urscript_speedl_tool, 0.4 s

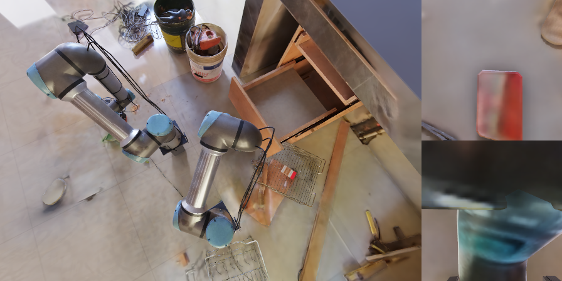R 188 1271 376, 29 95 -10, 29 2 96, 69. L -663 1230 501, 1 100 0, 99 -1 11, 80. Camera 1309, 1 96 27, 100 -1 0

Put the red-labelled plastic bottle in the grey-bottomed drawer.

speedl(in_tool([0.045, -0.108, -0.114, -0.05, 0.00, -0.17]), a=5) # right
rq_move(172) # right
speedl(in_tool([0.015, 0.001, 0.093, 0.00, 0.00, 0.01]), a=5) # left
rq_move(23) # left
